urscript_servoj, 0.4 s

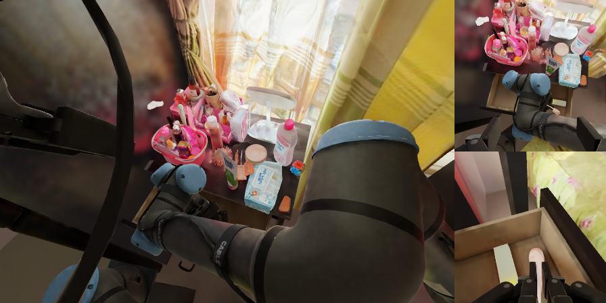R joints -14 -138 -75 -101 102 -168, 200 112 -27, -38 -63 -68, -85 52 0, 10. L joints -113 -49 -94 -105 99 -20, 174 211 512, 42 -1 -91, -2 -100 0, 88. Camera 57 11 696, 56 18 -81, 18 -98 -10
servoj([-0.2403, -2.4096, -1.3165, -1.7623, 1.7748, -2.9247]) # right
rq_move(227) # right
servoj([-1.9703, -0.8594, -1.6415, -1.8311, 1.7308, -0.3574]) # left
rq_move(0) # left

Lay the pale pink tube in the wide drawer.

servoj([-0.2427, -2.4431, -1.2925, -1.7568, 1.7731, -2.9257]) # right
rq_move(255) # right
